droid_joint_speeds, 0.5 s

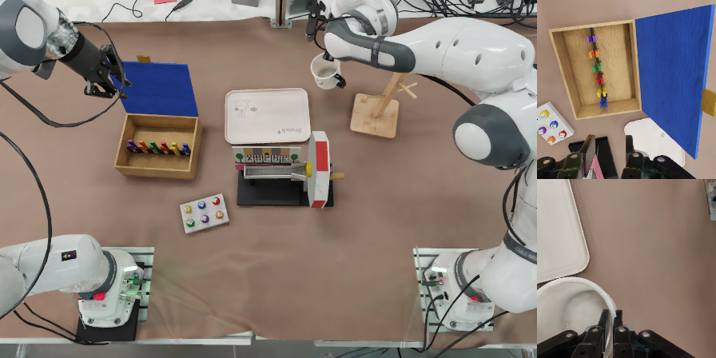R joints 26 40 3 -77 -5 129 -46, 691 -157 173, 16 6 -99, 97 -22 14, 6. L joints 13 -21 -16 -132 -25 112 -73, 446 411 345, 1 -29 -96, 98 -17 6, 32. Camera -43 27 1046, 32 1 -95, 0 -100 -1

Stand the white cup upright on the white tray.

[0.02, 0.00, 0.14, -0.07, 0.09, 0.08, -0.10, 1.00, 0.00, 0.00, 0.00, 0.00, 0.00, 0.00, 0.00, 0.62]
